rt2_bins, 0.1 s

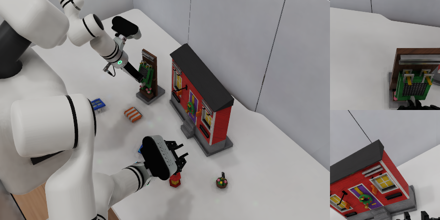R 303 -160 161, 86 21 -46, -5 -87 -50, 22. L 403 187 111, 48 8 -87, 16 -99 0, 6. Camera -104 -627 989, 41 54 -73, 80 -60 0

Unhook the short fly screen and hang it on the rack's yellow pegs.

0 128 128 128 128 128 128 165 127 128 127 128 128 128 247
